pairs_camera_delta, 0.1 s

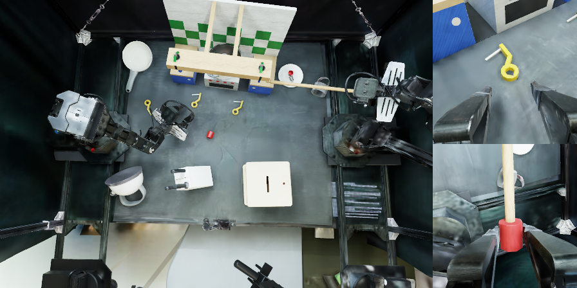R 434 -152 788, -18 -20 96, 12 -98 -18, 23. L -117 -126 1037, 56 -62 55, 78 61 -11, 42. Camera 1029, -1 -18 -98

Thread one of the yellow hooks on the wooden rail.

R: position x=-3 y=-3 z=-2 rotation rx=+0.0 ry=+0.2 rz=+0.6 grip=-23 | L: position x=-3 y=-1 z=+2 rotation rx=+0.2 ry=-0.5 rz=-0.3 grip=+1
